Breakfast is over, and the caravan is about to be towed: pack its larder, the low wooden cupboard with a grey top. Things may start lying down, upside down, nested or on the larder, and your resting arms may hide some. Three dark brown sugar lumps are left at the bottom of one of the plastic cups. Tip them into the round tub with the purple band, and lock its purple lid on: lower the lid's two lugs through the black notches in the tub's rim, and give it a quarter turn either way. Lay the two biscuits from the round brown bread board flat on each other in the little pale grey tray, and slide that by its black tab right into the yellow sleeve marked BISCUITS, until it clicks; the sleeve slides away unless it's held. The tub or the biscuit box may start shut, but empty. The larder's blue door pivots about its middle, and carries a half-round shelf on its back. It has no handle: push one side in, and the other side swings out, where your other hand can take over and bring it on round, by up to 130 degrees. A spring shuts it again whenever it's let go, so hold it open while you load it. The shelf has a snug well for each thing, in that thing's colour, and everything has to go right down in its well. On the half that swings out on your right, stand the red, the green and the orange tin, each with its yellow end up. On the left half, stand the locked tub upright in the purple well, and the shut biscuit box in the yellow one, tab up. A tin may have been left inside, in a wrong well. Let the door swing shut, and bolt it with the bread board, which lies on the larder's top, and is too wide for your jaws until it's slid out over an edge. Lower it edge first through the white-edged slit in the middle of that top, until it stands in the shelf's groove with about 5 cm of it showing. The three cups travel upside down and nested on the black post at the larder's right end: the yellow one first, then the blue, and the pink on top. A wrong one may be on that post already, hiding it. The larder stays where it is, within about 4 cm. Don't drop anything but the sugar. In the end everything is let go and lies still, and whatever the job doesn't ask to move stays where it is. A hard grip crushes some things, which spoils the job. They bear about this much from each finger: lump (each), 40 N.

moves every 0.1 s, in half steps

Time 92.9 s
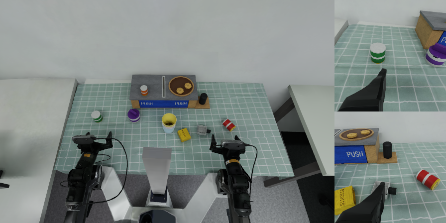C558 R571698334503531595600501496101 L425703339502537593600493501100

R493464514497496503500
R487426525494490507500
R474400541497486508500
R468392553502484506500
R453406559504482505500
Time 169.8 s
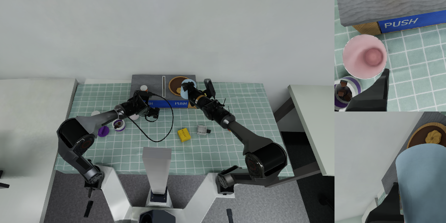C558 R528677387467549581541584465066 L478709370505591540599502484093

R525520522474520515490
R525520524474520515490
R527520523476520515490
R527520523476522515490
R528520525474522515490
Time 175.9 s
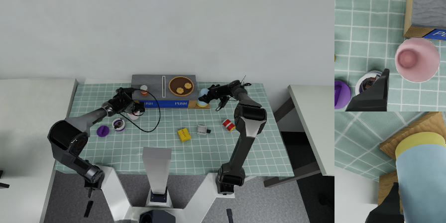C558 R558718407451579537439499421066 L458710375496592540600501509093

R504506500
R504506500503500497515
R504506500503500497515
R503506501501500497512
hold
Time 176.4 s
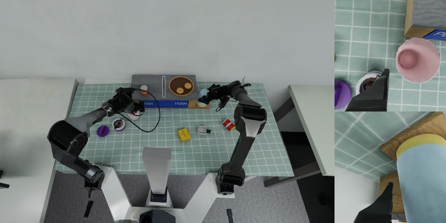C558 R559718407451579538439500421080 L458710375496592540600500510093

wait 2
R508488492
R513478486
R516472482
R513474484
R508476483
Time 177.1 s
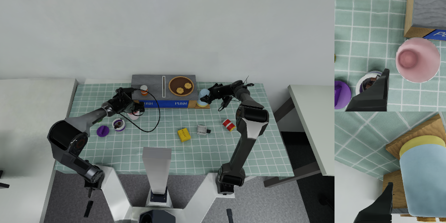C558 R562715406453579540438502422080 L458710375496592540600500510093

R506480482
R506480482
R506478482
R506478484
R506480484
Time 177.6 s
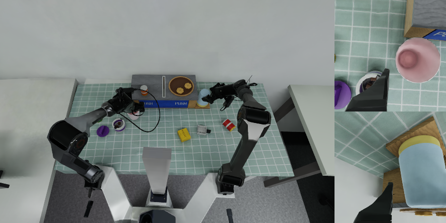C558 R563712405452579539438502422080 L458710375496592540600500510093

R504484485
R502486488
R498490490
R496492491
R496492491
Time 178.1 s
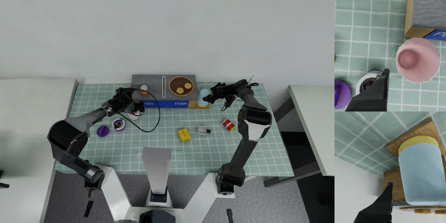C558 R564711404452579539438502422080 L458710375496592540600500510093

R496492491
R497494493
R498496496
hold
hold
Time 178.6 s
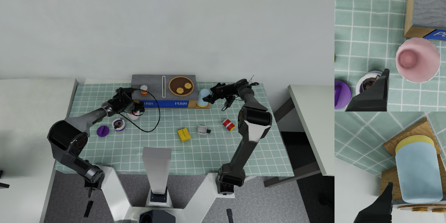C558 R564711403452579538439501421080 L458710375496592540600500510093

hold
hold
R498470490509496496500 L501514508
R495444478520492491500 L500530515499498503500
R493436475522492491500 L498538516
R490432472528488488500 L496546517
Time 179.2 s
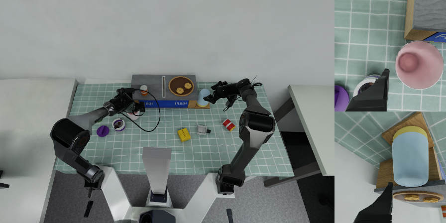C558 R563702399453577542442509419080 L458713377495591540600501509093

R487432469528488488500 L496548517
R486444473526490489500 L497540514
R482444473528490488500 L499540513
R476440469531488487500 L500540515
R480454478524490490500 L498534512
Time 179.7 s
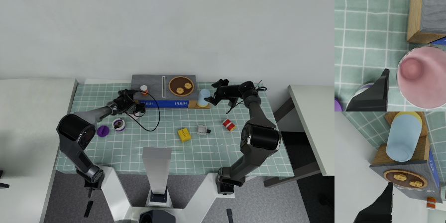C558 R559689391455573551451528417080 L457720380495591540600501510093

R477454477526490489500 L499528507
R472452471529490487500 L498522505
R464446461537486484500 L499516503
R459442459540486481500 L498514501
R457448462540486481500 L497510499
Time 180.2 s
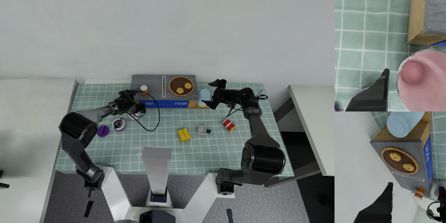C558 R552678382456566561463549421080 L457722381495591540600501510093

R457452462540486483500 L497510499
R456460464539486483500 L499510498498500501460
R455462465539486483500 L499510498498500501460
R458474468536488482500 L499508498498500501460
R462486468535490481500 L499508498498500501460
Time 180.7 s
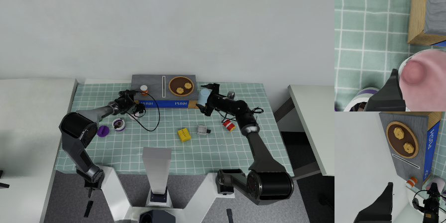C558 R543671373455555570478569431080 L457722381495591540600501510072

R467502473533494480500 L499508498498500501460
R471512478530498478500 L499506498498500501460
R473522483529500477500 L499488498
R476526484529500477500 L501470497499500498490
R470528487531498480500 L507460495502498495490
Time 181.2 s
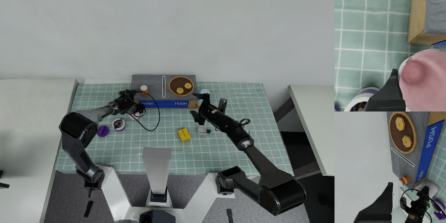C558 R535675366458548577492582444080 L457722381495592540600501509072

R465524484534494483500 L511450495506498489490
R452518479540488487500 L522444495514496481490
R441512473543484488500 L529448492516496476490
R458500483532490493500 L524462494513498479490
R456496479530486498500 L532466493515498474490
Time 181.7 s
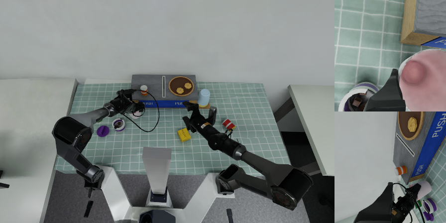C558 R524680359454533582504593465080 L460717380503590544599491512072

R448496470530482500500 L542464491519498468490
R453498472525484502500 L538464492516496471490
R470496487517490499500 L543462495517496469490
R488494498511496500500 L545462494518496466490
R494496502506500499500 L548460490517498464490
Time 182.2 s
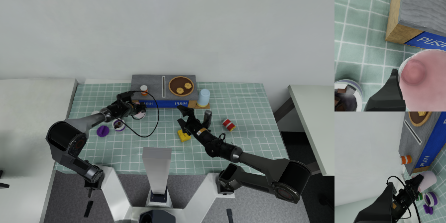C558 R518680355447524581505597475080 L466714378517584552595472514072

R497500503 L548460490517498464490
R498500505 L546456491517498464490
R499500507 L546456491518496462490
R500500504 L547452488518496460490
L548452486515496459490
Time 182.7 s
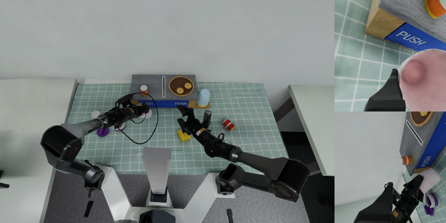C558 R518680355447523582506597476080 L474710376533573560586450514072

L546448487518498460490
L544448490518498462490
L544446490518498460490
L543446488517498462490
L544444486516498461490
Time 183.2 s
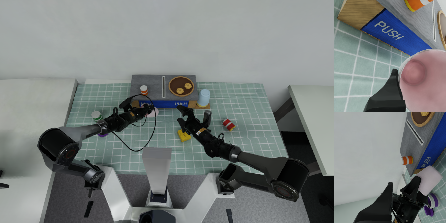C558 R518680355447523582506597477080 L482705373547559566571431511072

L546442485515498459490
L546442485513498455490
L546442485513498455490
L544444486512500456490
L543446484512500458490
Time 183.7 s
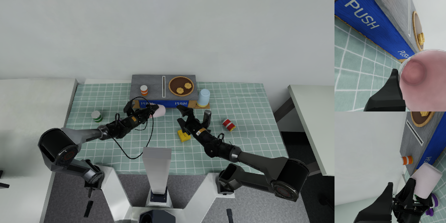C558 R518680355447523582506597477080 L490698370559541569550414508072

L541450485509500459490
L539452483509502459490
L534452483507502460490
L533452481508502462490
L532452482508502462490
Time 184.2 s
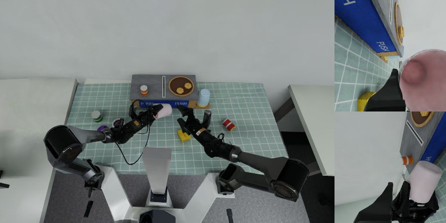C558 R518680355447523582506597477080 L497691366568523570527404505072

L529456486507502465490
L525458487506500469490
L518464490505500476490
L514468492505500481490
L512470493506500482490
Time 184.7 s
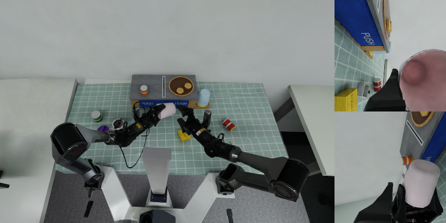C558 R518680355447523582506597477080 L502687364571511569512401504072

L513472490506502482490
L513470490506502482490
L515470489505502481490
L512472493504500485490
L507476495504500489490
